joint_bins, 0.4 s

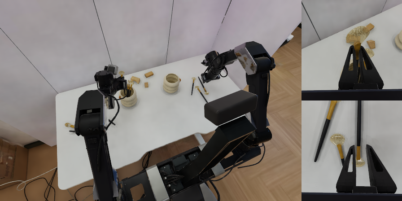R joints -7 133 -77 20 -1 4, 420 -386 57, 25 -5 -97, -19 -98 1, 20. L joints -15 129 -68 -37 -20 3, 523 134 199, 75 -55 -38, -56 -82 8, 8. Camera -44 193 802, 51 -21 -83, -37 -93 0

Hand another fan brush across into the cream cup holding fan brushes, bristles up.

127 152 108 142 130 127 53 129 147 130 120 128 130 0
